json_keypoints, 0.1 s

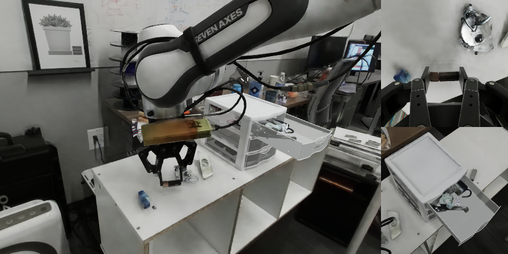R 662 241 40, -12 -6 -99, -37 -92 11, 46. Camera 272 515 393, 70 -59 -40, -61 -79 7
{"arm": {"points": [677.4, 248.8, 158.5, 674.6, 271.7, 36.2, 650.4, 210.6, 43.1]}}

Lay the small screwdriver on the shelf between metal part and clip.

{"arm": {"points": [683.2, 250.4, 149.7, 676.7, 256.3, 29.4, 668.0, 232.3, 31.4]}}
